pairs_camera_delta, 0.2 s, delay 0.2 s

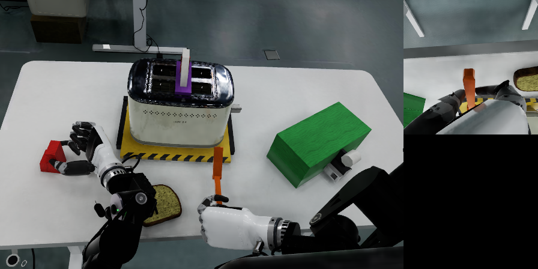R 37 177 698, -10 3 99, -99 -6 -10, 11, tips 17 135 182, 22 167 203, 3 129 154, -17 138 147, -37 148 142. L -321 36 735, -99 0 11, 7 -77 63, 37, tips -25 101 198, -29 172 207, -4 124 152, 14 136 145, 32 148 139. Camera 690, 12 -63 -77

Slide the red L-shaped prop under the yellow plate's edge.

R: position x=+0 y=+0 z=+0 rotation rx=+0.1 ry=-0.1 rz=+0.0 grip=-11 thumb thumb_x=+0 thumb_y=+0 thumb_z=+0 index index_x=+0 index_y=+0 index_z=+0 | L: position x=+1 y=-10 z=-15 rotation rx=-0.6 ry=+0.0 rz=-0.2 grip=-13
